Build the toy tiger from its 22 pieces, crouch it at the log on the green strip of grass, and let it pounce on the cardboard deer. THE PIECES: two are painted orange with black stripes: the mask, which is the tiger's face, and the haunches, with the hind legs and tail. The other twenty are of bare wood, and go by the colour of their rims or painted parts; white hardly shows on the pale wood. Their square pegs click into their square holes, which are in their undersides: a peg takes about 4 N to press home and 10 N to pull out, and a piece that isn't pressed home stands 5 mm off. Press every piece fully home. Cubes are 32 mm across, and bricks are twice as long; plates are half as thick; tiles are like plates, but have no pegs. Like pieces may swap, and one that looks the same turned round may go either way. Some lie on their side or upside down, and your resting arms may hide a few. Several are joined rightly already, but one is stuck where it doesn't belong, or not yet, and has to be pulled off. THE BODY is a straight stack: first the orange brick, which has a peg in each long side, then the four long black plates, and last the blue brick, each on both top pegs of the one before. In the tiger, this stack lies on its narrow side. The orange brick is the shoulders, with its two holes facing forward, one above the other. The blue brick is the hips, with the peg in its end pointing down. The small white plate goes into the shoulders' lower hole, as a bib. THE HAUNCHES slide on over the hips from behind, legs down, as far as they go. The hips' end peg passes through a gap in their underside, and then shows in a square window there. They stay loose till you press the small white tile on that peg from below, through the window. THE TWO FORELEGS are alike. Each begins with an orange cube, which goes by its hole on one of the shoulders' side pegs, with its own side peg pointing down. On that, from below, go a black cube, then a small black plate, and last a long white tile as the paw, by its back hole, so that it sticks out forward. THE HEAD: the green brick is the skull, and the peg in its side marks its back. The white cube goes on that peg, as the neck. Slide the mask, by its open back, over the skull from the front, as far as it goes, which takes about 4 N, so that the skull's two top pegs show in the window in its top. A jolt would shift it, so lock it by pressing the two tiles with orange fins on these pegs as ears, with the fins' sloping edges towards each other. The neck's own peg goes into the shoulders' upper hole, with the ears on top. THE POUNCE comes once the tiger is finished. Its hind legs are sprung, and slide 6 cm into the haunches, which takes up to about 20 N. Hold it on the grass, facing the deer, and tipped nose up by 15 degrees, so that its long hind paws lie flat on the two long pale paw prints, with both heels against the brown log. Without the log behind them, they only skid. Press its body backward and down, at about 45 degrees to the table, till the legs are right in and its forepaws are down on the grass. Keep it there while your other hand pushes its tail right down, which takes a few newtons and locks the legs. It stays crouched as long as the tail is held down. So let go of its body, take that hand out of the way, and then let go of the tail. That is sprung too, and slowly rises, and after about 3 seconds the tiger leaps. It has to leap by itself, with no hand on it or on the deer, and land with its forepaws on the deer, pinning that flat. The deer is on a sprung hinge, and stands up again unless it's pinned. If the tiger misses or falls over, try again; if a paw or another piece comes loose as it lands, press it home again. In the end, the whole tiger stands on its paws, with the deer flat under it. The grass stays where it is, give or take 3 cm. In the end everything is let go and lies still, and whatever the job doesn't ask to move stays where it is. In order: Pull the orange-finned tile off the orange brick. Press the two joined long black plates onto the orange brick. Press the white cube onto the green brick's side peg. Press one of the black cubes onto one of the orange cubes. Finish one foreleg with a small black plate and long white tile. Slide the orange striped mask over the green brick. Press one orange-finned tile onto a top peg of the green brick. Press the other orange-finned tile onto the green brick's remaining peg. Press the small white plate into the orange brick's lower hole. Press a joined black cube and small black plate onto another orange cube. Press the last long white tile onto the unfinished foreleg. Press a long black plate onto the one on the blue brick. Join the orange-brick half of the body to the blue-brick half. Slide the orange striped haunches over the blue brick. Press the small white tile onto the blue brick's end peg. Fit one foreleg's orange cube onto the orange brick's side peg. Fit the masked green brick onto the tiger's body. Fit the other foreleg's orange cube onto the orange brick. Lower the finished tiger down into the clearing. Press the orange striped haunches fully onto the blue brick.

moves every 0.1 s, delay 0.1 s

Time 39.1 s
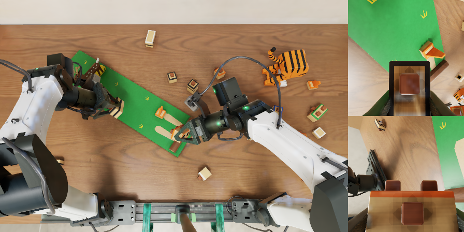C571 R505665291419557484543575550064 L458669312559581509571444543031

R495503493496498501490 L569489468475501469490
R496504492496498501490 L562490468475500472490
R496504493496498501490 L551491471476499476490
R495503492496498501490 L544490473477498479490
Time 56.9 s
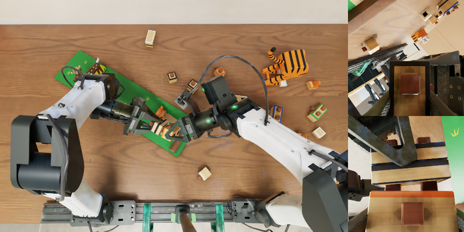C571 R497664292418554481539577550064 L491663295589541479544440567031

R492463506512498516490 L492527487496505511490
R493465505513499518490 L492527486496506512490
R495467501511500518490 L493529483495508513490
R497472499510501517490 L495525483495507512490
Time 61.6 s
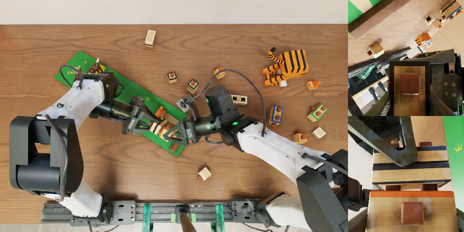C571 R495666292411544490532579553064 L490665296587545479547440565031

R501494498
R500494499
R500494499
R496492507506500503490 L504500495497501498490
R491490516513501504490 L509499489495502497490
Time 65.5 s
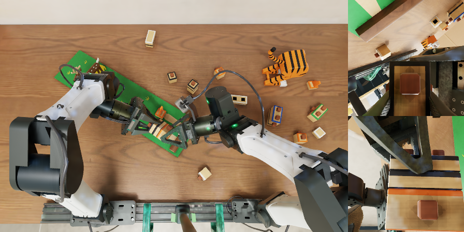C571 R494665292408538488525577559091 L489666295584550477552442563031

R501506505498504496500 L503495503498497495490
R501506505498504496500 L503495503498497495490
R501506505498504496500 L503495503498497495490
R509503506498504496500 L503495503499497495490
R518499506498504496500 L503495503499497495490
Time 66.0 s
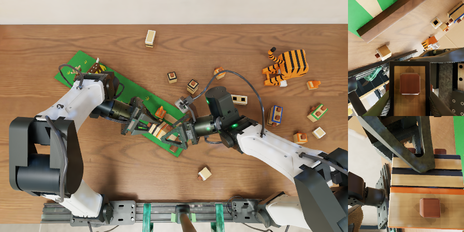C571 R494665291409539487525577558091 L488667295584550478552442563031

R531492513501506496500 L505495504502502497490
R540482519506507497500 L508496506507506500490
R550478527512509493500 L514496513516514505490
R557479532517511489500 L520496521524521508490
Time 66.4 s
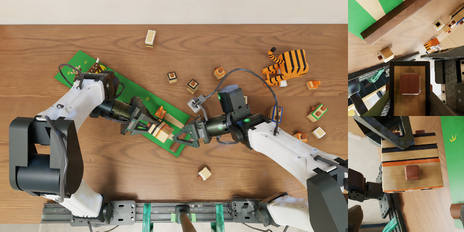C571 R507664293410543490533580550091 L488668296580555477557442558031

R561483529519511485500 L526495526531527511490
R563487524519510481500 L527496529534529513490
R559491515517507479500 L529496531537530514490
R555492509516505479500 L531496534538531514490
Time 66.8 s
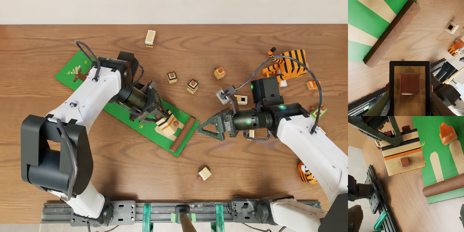C571 R524659298415552503546572552091 L495667303565572476576440524031

R546494504513503481500 L536504536539530514490
R541495501510502482500 L540512539540530514490
R532497499507502485500 L545521539539528515490
R527498498505502487500 L549526539540527515490
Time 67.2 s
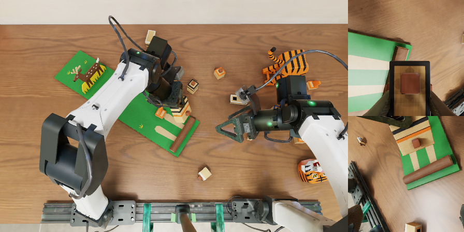C571 R537656297422562510556561556091 L507669315547588495585454474031

R519499499503502489500 L552524536538525514490
R514500502502502491500 L552520531536522514490
R510500502501502493500 L547518525532518512490
R509500501500502494500 L543516521528515509490
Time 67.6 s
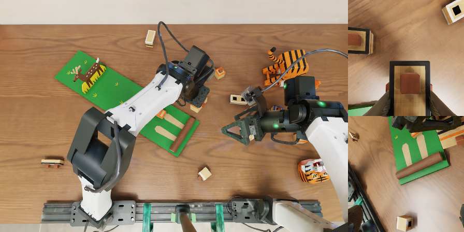C571 R541655297425565512558555559091 L526679328536590526577487438031

R509500501499503494500 L526521513518510507490
R509500502499503494500 L512529505509506506490
R509500502499504494500 L503531499502504505490
R509501501499504494500 L501530494499504504490
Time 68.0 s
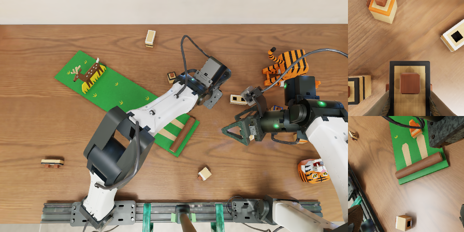C571 R541655297425565512558555560091 L533683333535585539574501433031

R509501501499504494500 L503521493498504502490
R509501501499504494500 L505513493498505501490
R509501501498504494500 L506509494498505500490
R509501501498504494500 L507508494499504500490
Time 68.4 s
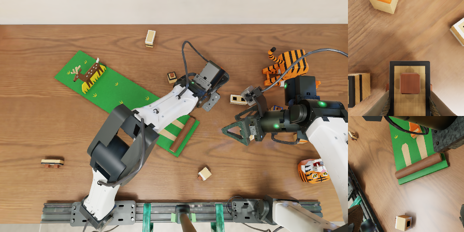C571 R541655297426566513558554560091 L531687333532586539574503433031

R507501501498503495500 L507508494498504500490
R506500501498503496500 L506509493498504500490
R506500501498503497500 L506509493498504500490
R506500501498503497500 L506509493498504500490
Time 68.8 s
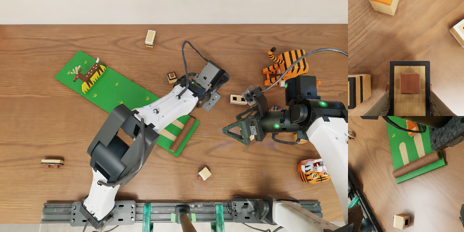C571 R542655297427567513560553560091 L532687333533586539574503433031

R506500501498503497500 L506509493498504500490
R505500501498503497500 L506509493498504500490
R505500501498503497500 L506509492498504500490
R505500501498503497500 L505508492498504500490
R505500501498503497500 L504505494498503500490
R505500501498503497500 L504503496
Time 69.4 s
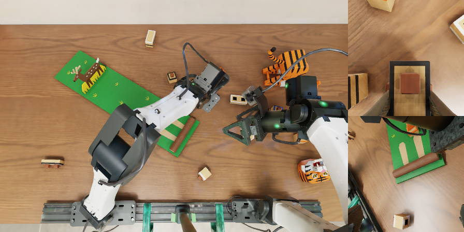C571 R542655297427567513560553560091 L532689332532586539573503432031

R504500500499502497500 L505502496
R503500500 L505502496
L505502496
L505502496
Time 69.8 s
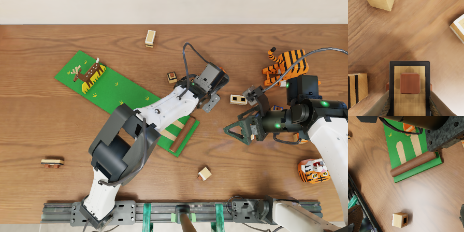C571 R543655297429569514562552559091 L532689332532586539573503432031

L505502497
L504502497
L504501497
L504502497
L504501497
L504501497
L504501497
R505499489502496497468 L504502497499502499529
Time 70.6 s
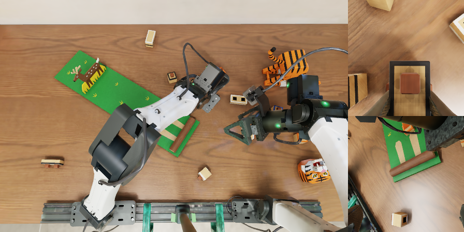C571 R543655297429569514562552558091 L532689332532586539573503431031

R509498479504492494468 L504501497499502499529
R515495461510484490485 L504502497499502499523
R518495448515476487500 L503501499
R516496439520465485500
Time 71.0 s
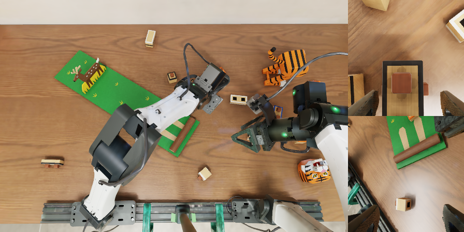C571 R546653287432573509562549561060 L532689331533587538572503430058

R513500435522456484500
R509506447524449483500
R507510460524446482500
R503516475522444482500
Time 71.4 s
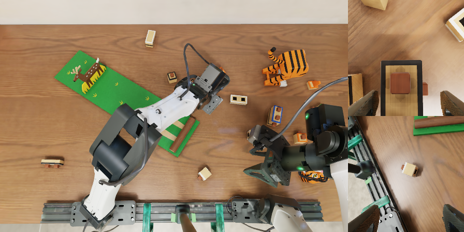C571 R549649267443582501538526589060 L532690331533587537572502430058

R501518485519445483500
R491534501515447484500
R482548515513449485500 L501498501
R474562511505456485500 L501498501
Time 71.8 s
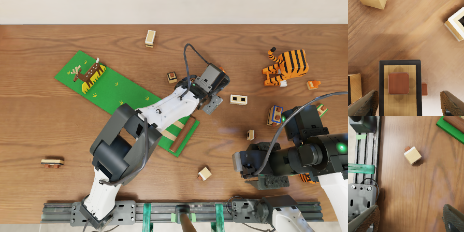C571 R543655267460592496477494597060 L533690331534587537571502430058

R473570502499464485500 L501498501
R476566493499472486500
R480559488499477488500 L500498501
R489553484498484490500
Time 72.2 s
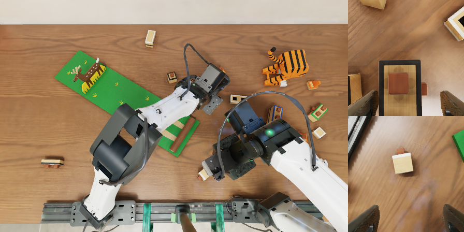C571 R531674270473596489443493582060 L533690331534587537571502430058

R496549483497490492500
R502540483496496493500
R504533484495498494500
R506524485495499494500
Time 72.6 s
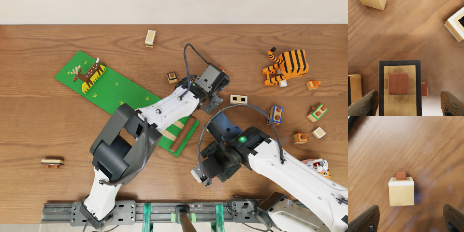C571 R528684268477597489437494577060 L533690331534587537571502430058

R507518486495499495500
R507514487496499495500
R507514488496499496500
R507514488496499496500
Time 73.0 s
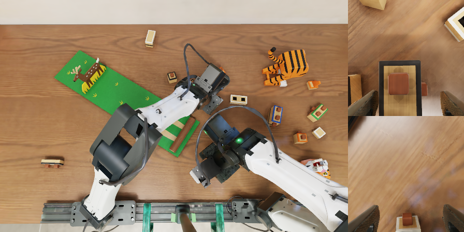C571 R528685268478597489437495578060 L533690331534587537571502430058

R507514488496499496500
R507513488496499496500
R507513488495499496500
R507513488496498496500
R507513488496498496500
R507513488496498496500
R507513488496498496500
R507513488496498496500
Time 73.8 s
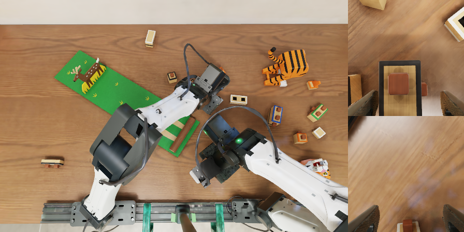C571 R528686267478597488437496578060 L533690331534587537571502430058

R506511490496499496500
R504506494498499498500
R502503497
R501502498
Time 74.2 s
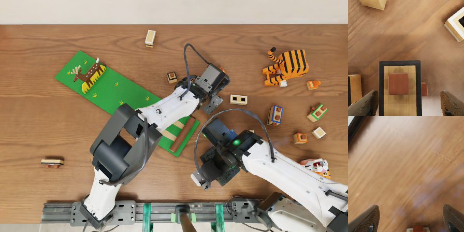C571 R530689265481597485436500577060 L533690331534587537571502430058

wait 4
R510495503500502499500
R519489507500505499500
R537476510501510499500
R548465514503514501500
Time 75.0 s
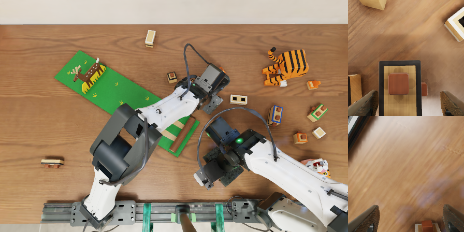C571 R534688265483597483440504580060 L533690331534587537571502430058

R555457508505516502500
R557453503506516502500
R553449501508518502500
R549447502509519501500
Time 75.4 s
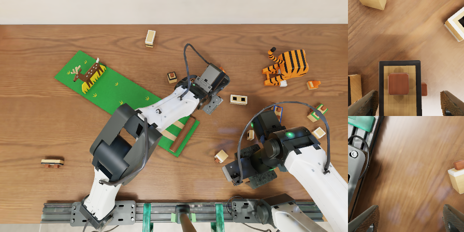C571 R554675263480596483463509592060 L533690331534587537571502430059

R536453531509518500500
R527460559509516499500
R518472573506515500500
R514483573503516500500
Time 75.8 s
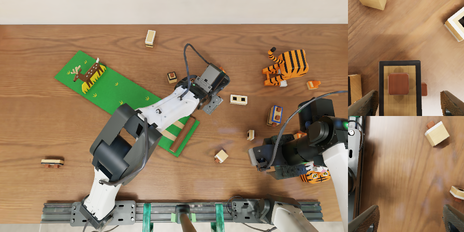C571 R566661276477597494484503599060 L533690331534587537571502430059

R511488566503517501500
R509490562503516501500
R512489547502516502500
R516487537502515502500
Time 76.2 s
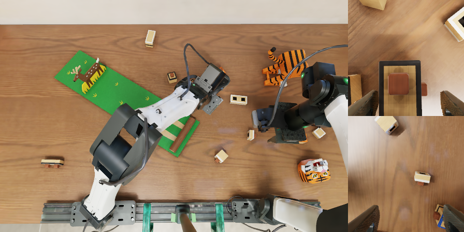C571 R569660294478597497496502600060 L533690331534587537571502430059

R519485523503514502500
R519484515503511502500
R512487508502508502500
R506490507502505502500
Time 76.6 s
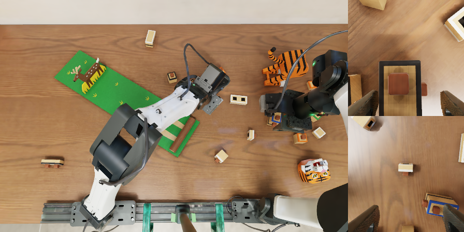C571 R575658301477597501508501600060 L533690331534587537571502430059

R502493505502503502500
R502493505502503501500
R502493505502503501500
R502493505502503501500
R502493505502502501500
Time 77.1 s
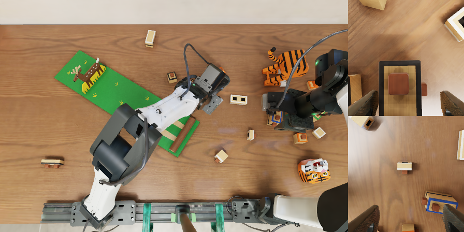C571 R575657301477597501509501600060 L533690331534587537571502430059

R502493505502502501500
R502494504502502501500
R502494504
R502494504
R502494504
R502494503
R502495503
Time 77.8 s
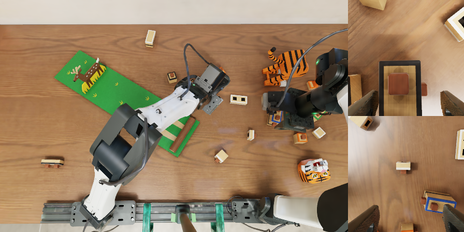C571 R576657302477597502510500600060 L533690331534587537571502430059

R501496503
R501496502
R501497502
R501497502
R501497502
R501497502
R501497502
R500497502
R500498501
